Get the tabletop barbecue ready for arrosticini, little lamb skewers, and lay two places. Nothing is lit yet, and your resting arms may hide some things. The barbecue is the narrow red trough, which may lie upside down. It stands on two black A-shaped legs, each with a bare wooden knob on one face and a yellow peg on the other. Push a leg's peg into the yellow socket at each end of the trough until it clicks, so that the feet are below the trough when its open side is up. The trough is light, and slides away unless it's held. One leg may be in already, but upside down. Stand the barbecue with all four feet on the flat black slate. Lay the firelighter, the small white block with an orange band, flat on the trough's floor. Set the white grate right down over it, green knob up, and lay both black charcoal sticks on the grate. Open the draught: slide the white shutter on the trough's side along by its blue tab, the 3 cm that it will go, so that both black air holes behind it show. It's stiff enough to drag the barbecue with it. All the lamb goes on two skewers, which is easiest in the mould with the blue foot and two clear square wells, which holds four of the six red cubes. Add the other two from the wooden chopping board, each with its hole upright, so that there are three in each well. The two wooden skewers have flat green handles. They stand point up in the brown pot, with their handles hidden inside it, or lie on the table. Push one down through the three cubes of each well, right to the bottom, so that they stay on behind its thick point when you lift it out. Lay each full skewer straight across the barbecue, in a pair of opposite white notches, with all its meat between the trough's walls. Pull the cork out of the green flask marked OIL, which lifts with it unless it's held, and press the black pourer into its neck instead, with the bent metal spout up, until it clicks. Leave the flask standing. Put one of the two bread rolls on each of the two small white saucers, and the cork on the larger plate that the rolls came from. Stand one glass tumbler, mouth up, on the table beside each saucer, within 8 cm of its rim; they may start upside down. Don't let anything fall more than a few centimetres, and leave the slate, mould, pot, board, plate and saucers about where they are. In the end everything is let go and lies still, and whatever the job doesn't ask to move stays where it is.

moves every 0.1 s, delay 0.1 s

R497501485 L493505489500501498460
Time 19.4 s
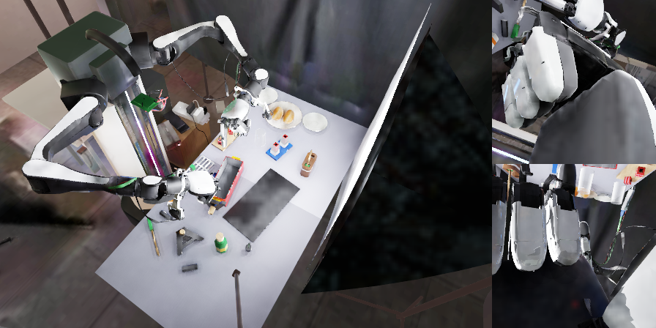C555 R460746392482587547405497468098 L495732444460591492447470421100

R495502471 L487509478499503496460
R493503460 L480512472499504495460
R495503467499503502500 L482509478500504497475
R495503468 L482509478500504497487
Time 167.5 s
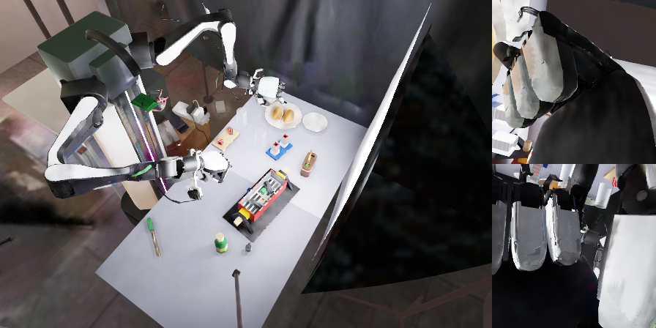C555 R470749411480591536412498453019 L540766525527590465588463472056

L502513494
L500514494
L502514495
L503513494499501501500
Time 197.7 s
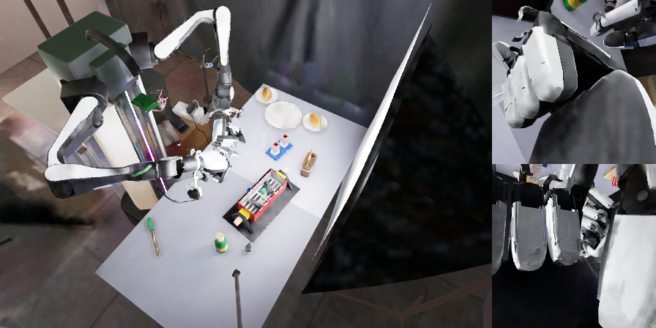C555 R470749412479591536412498453020 L498757451542589484456505410049

L487535491491506492490
L489527493492504494490
L492522494494503496490
L495517496496503497490
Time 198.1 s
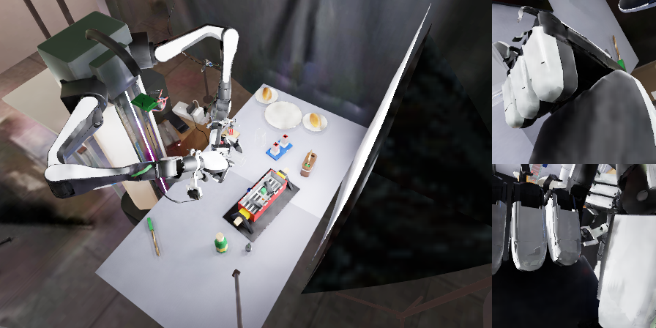C555 R470749412479591536412498453020 L494771447552580471448502414049

L497514498496502497490
L498510498496502497490
L498506498498501498490
L499504498
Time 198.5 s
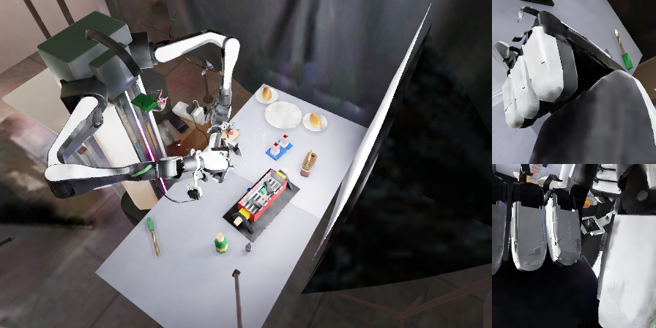C555 R470749412479591536412498453020 L493776447554577467446501416049

L499505498
L499506499
L500506499
L500505499
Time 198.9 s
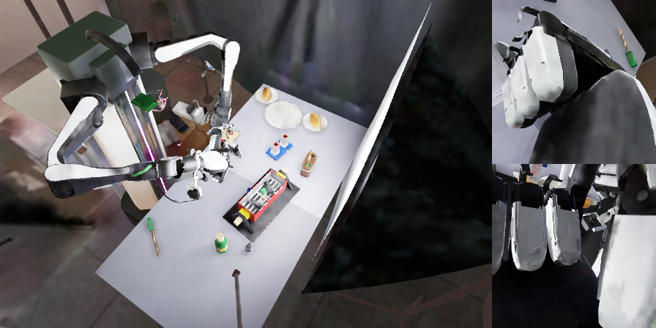C555 R470749412479591536412498453020 L493778447555577467446502416049

hold
hold
L500498499
L500497499
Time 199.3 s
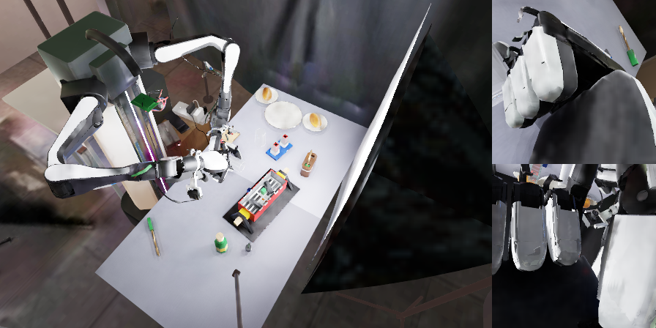C555 R470749412479591536412498453020 L493780447555577467446501416048

L500498499
hold
hold
L500499500500500500525
L500499500500500500525
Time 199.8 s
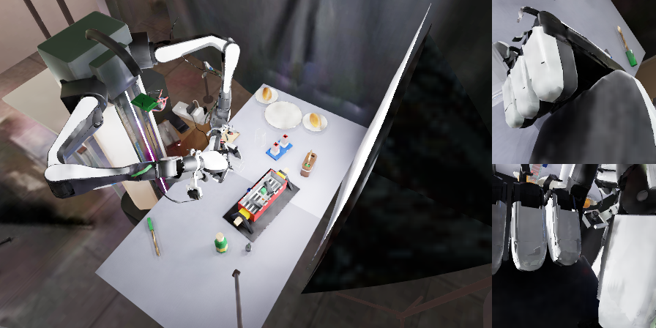C555 R470749412479591536412498453020 L492780447555576466446501416048

L501499500500500500521
L500501500500500500513
L500502501500500500508
L500502501500500501506
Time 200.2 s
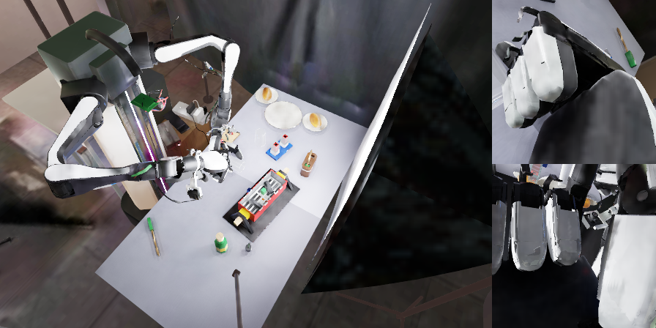C555 R470749412479591536412498453020 L493779446555576465446500416061

L500501500500500500505
L500501500500500500505
L500501500500500500505
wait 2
L500499500505500507500
L501498499509500513500
